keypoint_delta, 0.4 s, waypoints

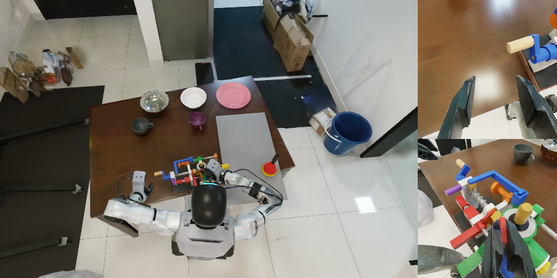R -28 1075 465, -85 33 40, 43 1 90, 6. L -288 1086 404, 10 62 78, 99 0 -12, 49. Camera 1235, 0 86 51, 100 0 0

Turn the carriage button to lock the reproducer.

R480499471539502569545502551 L500500500504500500495500500
